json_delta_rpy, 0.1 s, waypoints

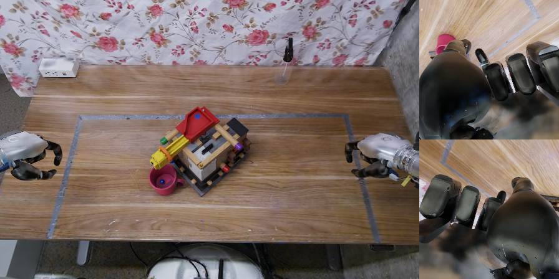R 469 -379 273, -3 25 -97, -99 -11 0, 20, tips 3 -156 237, 4 -184 238, 9 -150 145, 31 -152 139, 49 -153 126. L 446 398 274, -1 -25 -97, 100 -6 0, 12, tips -30 160 222, -29 181 220, -17 159 128, 3 163 122, 21 171 111. Camera 109 -12 1041, 49 1 -87, 2 -100 0

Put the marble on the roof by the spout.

{"right": {"position": {"x": -1.3, "y": -3.3, "z": -0.9}, "rotation": {"roll": 0.2, "pitch": 0.1, "yaw": -0.2}, "grip": 0.23, "thumb": {"thumb_x": 0.3, "thumb_y": -0.8, "thumb_z": -0.4}, "index": {"index_x": 0.2, "index_y": 0.8, "index_z": -0.3}, "middle": {"middle_x": 0.1, "middle_y": 0.1, "middle_z": 0.1}}, "left": {"position": {"x": 0.2, "y": -0.6, "z": 0.9}, "rotation": {"roll": -0.2, "pitch": 0.1, "yaw": 0.1}, "grip": 0.15, "thumb": {"thumb_x": 0.1, "thumb_y": 0.4, "thumb_z": -0.2}, "index": {"index_x": 0.1, "index_y": -0.5, "index_z": -0.2}}}
